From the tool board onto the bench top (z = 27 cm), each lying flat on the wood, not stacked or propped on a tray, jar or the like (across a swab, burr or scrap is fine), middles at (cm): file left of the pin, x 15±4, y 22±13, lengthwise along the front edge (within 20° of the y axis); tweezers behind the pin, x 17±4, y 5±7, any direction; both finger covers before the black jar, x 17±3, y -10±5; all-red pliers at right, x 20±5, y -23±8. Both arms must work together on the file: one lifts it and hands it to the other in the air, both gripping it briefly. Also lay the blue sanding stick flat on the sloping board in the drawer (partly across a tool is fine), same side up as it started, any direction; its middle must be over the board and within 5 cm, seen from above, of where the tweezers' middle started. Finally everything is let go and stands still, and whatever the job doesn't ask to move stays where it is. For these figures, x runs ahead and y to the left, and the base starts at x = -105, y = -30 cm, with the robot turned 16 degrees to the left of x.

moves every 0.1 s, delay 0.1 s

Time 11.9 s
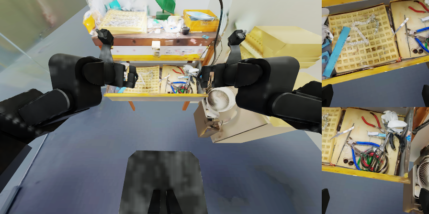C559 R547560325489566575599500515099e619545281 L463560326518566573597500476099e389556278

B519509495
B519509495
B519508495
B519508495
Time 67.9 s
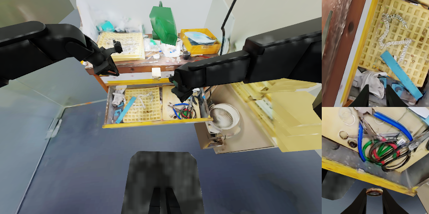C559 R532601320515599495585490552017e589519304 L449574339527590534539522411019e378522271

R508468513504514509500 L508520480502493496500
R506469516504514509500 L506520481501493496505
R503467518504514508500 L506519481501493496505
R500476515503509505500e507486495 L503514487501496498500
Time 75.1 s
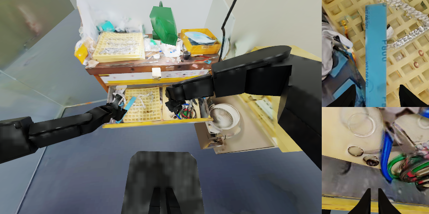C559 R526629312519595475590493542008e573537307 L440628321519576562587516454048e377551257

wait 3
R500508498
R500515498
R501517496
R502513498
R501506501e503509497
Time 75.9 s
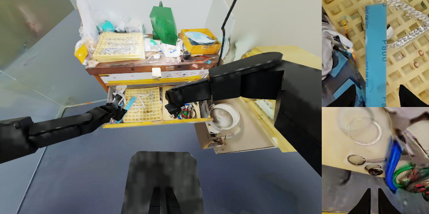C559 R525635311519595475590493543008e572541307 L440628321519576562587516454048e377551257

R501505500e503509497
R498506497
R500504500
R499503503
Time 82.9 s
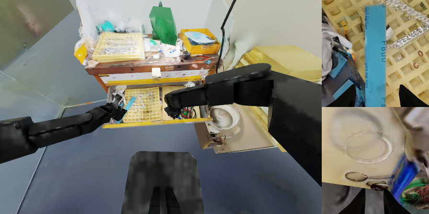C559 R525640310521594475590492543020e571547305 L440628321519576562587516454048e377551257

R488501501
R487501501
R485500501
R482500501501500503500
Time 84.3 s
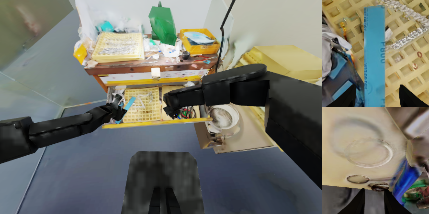C559 R524641310522594473591490541021e569548305 L440628321519576562587516454048e377551257

R484499500501498504500
R484499500501498504500
R485499501502499504500
R484499501502499504500
R484499500501498504500
R485498500501498504500
R485498500501498504500
R485497500501498504500
R485497500502498504500
R485496500502498504500
R485496500501498504500
R485496500501498504500
R485496500501498504500
R485496499501498504500
R485496500501498504500
R485496500501498504500
R485496500501498504500
R485496500501498504500
R485496500501498504500
R485496499501498504500
R485496500501498504500
R485496500501498504500
R485496500501498504500
R485496500501498504500
R485496499501498504500
R485495499501498504500
R485495499501498504500
R485495499501498504500
R486494500501498504500
R486494500501498504500
R486494500501499504500
R486494501502499504500
R486494501502498504500
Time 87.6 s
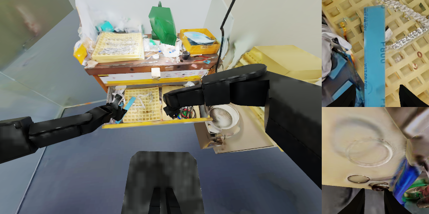C559 R524640310522594473591490540021e569548305 L440628321519576562587516454048e377551257

R487494500501498504500
R487494501501498504500
R487495501501498503500
R487495501501498503500
R487494500501498504500
R486494499501498504500
R487495500501498503500
R487495501501498503500
R487494501501498504500
R486494500501498504500
R487494500501498503500
R487494500501498503500
R487493499501498503500
R487493499501498504500
R488492498501498504500
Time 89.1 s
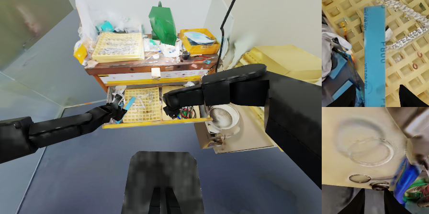C559 R523640310522594474591490540021e568548305 L440628321519576562587516454048e377551257

R488492498501498503500
R490492497500498503500
R491492497500498503500
R491491497500498503500
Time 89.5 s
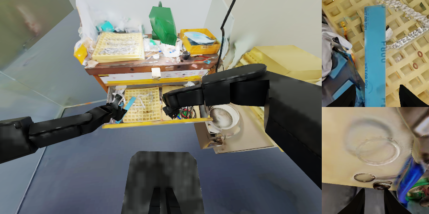C559 R522640310521594475591491541021e568548305 L440628321519576562587516454048e377551257

R492492497
R494493498
R495493499
R495493499
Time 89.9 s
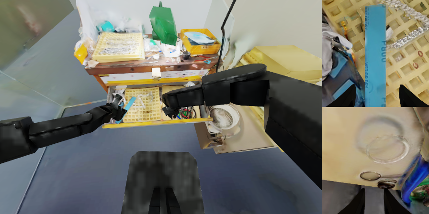C559 R521639310520595475591492542020e568548305 L440628321519576562587516454048e377551257

R496495498
R498496500
R499497501
R500498502
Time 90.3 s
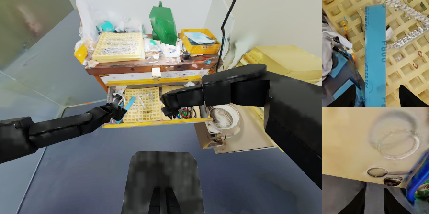C559 R520639309519595475590493543020e568547306 L440628321519576562587516454048e377551257

R500498501
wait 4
R505500502500496498500
R509501502500492497500
R512502503501491496500
R512503500501492497500
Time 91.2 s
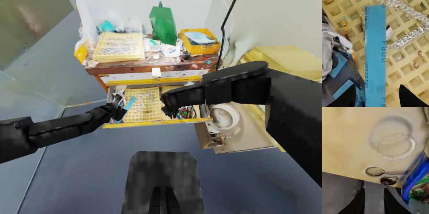C559 R521638310521595476587492548020e568546306 L440628321519576562587516454048e377551257

R509503499501494498500
R507505499500497498500
R506508501
R506509502
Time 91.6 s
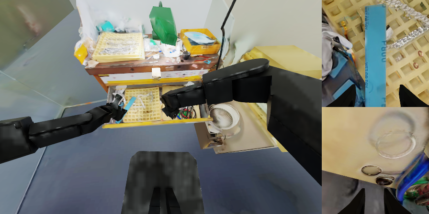C559 R522638310524595478584492554020e568545306 L440628321519576562587516454048e377551257

R505508501
R505506502
R505506501
R505506501
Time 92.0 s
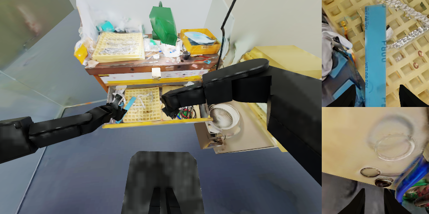C559 R523639310524595479584491554020e568545306 L440628321519576562587516454048e377551257

R503504500
R501503498
R501502499
hold
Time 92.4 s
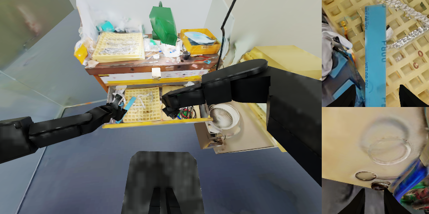C559 R523640311525594479584490554020e567545306 L440628321519576562587516454048e377551257

hold
R498501499
R495501499
R491500499
R488500498
R486498498
R485498498
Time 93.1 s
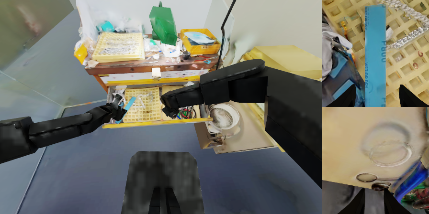C559 R523640311527594478584488553020e566545307 L440628321519576562587516454048e377551257

R487497497
R489496497
R492496497
R495495497
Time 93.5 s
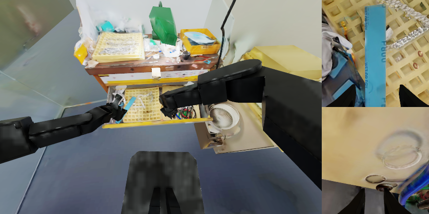C559 R520640311527594479583488554020e564546307 L440628321519576562587516454048e377551257

R497494498
R497494498
R498493499
R497492498
R497492498
R497492498
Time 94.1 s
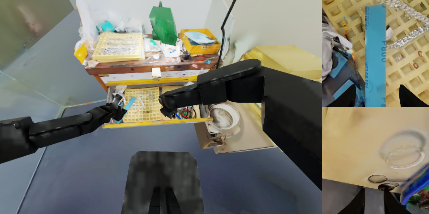C559 R520639310527594479583488554020e563546307 L440628321519576562587516454048e377551257

R498492499
R498493499
R498494499
R497494499
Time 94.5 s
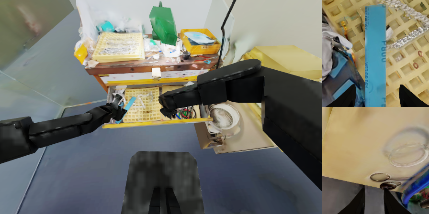C559 R520639310527594479583488554020e563546307 L440628321519576562587516454048e377551257

R498493499
R498494500
R498495501
R499497502
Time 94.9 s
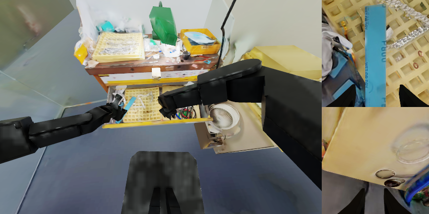C559 R519638309526594479583490555020e564545307 L440628321519576562587516454048e377551257

R500498501
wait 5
R505500501500501500508
R508501501500501500508
R510502502500500500505
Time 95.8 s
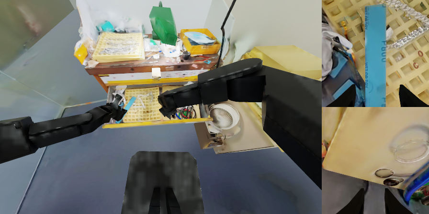C559 R519638310525594479583490555024e564545307 L440628321519576562587516454048e377551257

R510502502
R509503502
R510503502
R509503501
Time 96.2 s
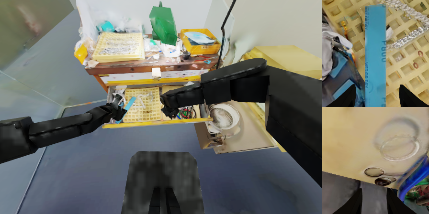C559 R522638310525594478583490554027e566545307 L440628321519576562587516454048e377551257

R506502501
R504502500
R503501500
R503501500
R504501500
R503501500
R503501499
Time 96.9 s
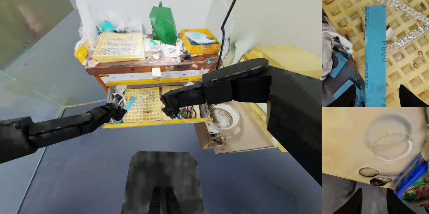C559 R523639310525594478584491554027e568545306 L440628321519576562587516454048e377551257

R502501500
hold
hold
R501503501
R501506502
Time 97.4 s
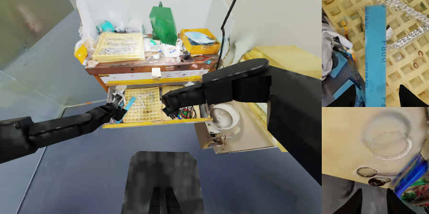C559 R523639310525594478583490554027e568545306 L440628321519576562587516454048e377551257

R501506503
R501506504
R501508504
R500508502
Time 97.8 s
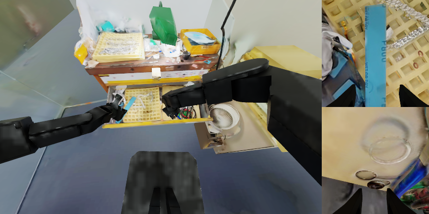C559 R523639311525595479583491555027e568545306 L440628321519576562587516454048e377551257

R499506500
R499504500
R499503501
R499503501
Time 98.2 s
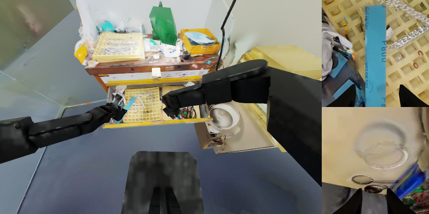C559 R524641311525594479583490555027e568546306 L440628321519576562587516454048e377551257

R500502500
hold
hold
R499501500500500500486
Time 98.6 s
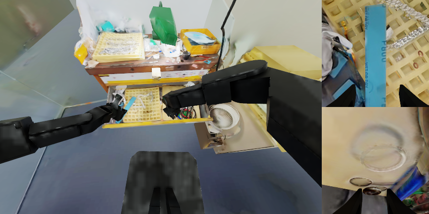C559 R524641311525594479583490554027e568546306 L440628321519576562587516454048e377551257

R499501501500501500486
R497496500500500500492
R497489500
R497476502
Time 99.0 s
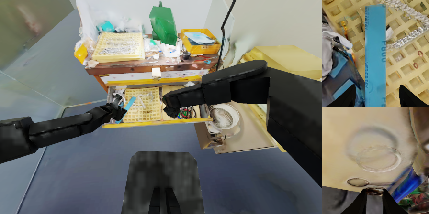C559 R525641312526594478584489554017e568545306 L440628321519576562587516454048e377551257

R496465503
R495453506501498502507
R495449505
R498465502
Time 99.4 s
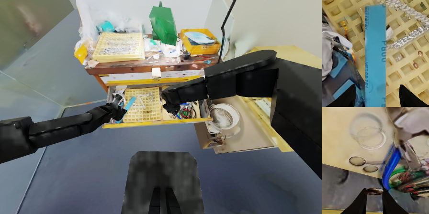C559 R524630314528594479583488554017e568539308 L440628321519576562587516454048e377551257

R498483500
R498493496
R498495494
R498495494
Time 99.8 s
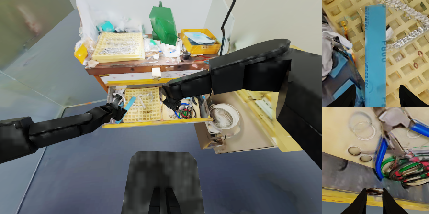C559 R524624316527594481583487554017e570534309 L440628321519576562587516454048e377551257

R499496494
R499496497
R500497499
R499497500
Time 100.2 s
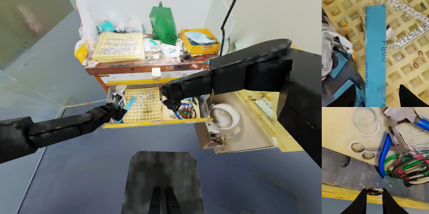C559 R524624314526594480583489555017e570534309 L440628321519576562587516454048e377551257

R500498500
hold
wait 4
L499510506
L499521511
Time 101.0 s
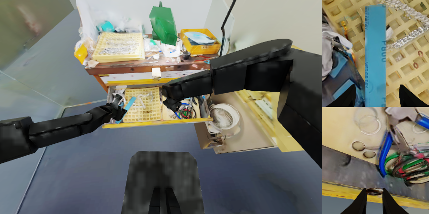C559 R524624314526594480583489555017e571534308 L440628321519576562587516453048e377552257

L497525512
L498522510
L497516506
L498513504
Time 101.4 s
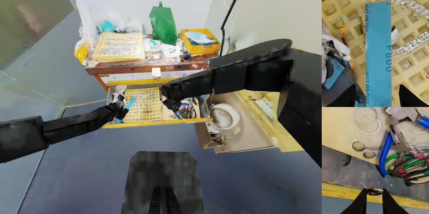C559 R524624314526594480583489555017e571534308 L440634326519575563587516454048e380555259

L500510501
L500509501
L500507499499499500467
L501505498499499500467
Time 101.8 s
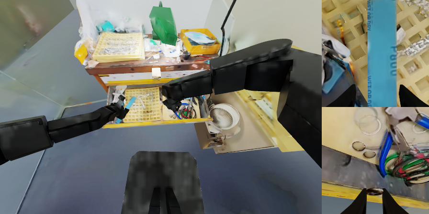C559 R524624314526594480583489555017e571534308 L440637328519575563587516454042e381557260

L502504497499500500479
L502504497499500500484
L502504497499500500484
L502504497499500499484
L502499498
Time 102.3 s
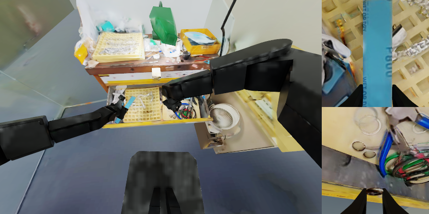C559 R524624314526594480583489555017e571534309 L440637328519575563588517455032e381557260

L501495500
L502483504
L502472508
L503460513
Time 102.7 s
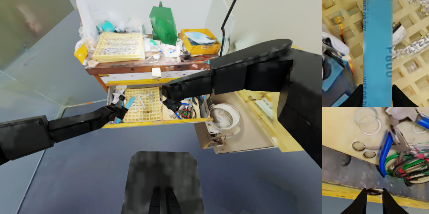C559 R524624314526594480583489555017e571534308 L441637327518577561588515454032e381557260

L503454517503500500490
L496465514504499500490
L495478509504500500490e495493495
L493489503
